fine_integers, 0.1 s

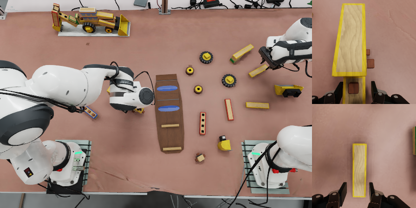R 516 -591 65, 1 -1 -100, 88 48 0, 44. L 297 219 41, 24 39 -89, 86 -51 1, 53. Camera -49 27 1057, 31 3 -95, 0 -100 -3
51640,-59109,6497,15923,26989,-22,4366,29650,21878,4149,-24800,-14094,-5998,5298

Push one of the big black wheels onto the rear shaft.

51630,-59112,6508,15916,26996,-35,4293,29540,22151,4359,-24773,-14072,-6039,5335
